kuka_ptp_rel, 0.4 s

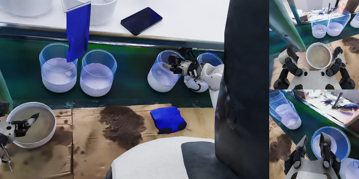R joints -57 -60 84 -80 -49 -41 44, 587 -236 212, 66 62 -43, 68 -73 -1, 43. L joints 126 -69 -116 -125 59 -23 -12, 358 353 222, 93 -25 -27, -26 -96 -2, 120. Camera 2 205 879, 52 -31 -80, -17 -95 26

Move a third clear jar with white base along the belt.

R: PTP_REL {A1 -0.74, A2 0.75, A3 -2.52, A4 -1.54, A5 1.17, A6 0.32, A7 -5.53}
R: GRIP(44.6)
